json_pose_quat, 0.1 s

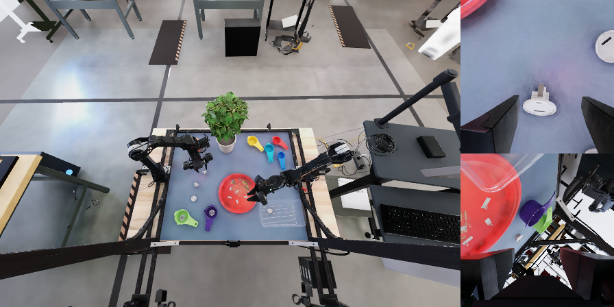R -141 -85 141, -32 86 -41, -66 11 74, 51. L 46 200 58, -45 -24 -86, -36 93 -7, 48. Camera -301 19 1035, 43 0 -90, 0 -100 0
{"right": {"position": [-0.141, -0.085, 0.141], "rotation": [0.072, -0.393, 0.741, 0.539], "gripper": 0.051}, "left": {"position": [0.046, 0.200, 0.058], "rotation": [0.249, 0.166, -0.951, 0.082], "gripper": 0.048}}

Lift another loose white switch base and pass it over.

{"right": {"position": [-0.141, -0.085, 0.140], "rotation": [0.069, -0.386, 0.741, 0.544], "gripper": 0.052}, "left": {"position": [0.055, 0.201, 0.057], "rotation": [0.254, 0.148, -0.952, 0.085], "gripper": 0.049}}
